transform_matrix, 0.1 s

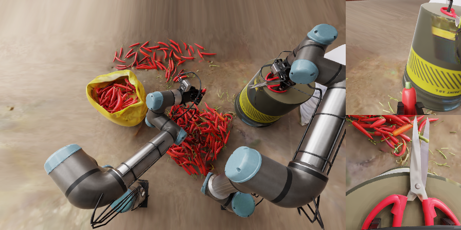R 574 -463 372, 0 0 -100, 96 27 0, 72. L 546 -107 322, 39 -75 -54, -84 -53 13, 15. Camera 144 -4 1131, 32 6 -94, 2 -100 -6
right matrix: -0.269 0.963 -0.003 0.574 0.963 0.269 -0.004 -0.463 -0.003 -0.004 -1.000 0.372; gripper: 0.072
left matrix: 0.381 -0.840 0.387 0.546 -0.403 -0.528 -0.748 -0.107 0.832 0.129 -0.539 0.322; gripper: 0.015

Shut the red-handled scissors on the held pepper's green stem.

right matrix: -0.269 0.963 -0.002 0.574 0.963 0.269 -0.005 -0.463 -0.004 -0.003 -1.000 0.371; gripper: 0.086
left matrix: 0.649 -0.631 0.425 0.551 -0.402 -0.758 -0.513 0.016 0.646 0.162 -0.746 0.335; gripper: 0.000
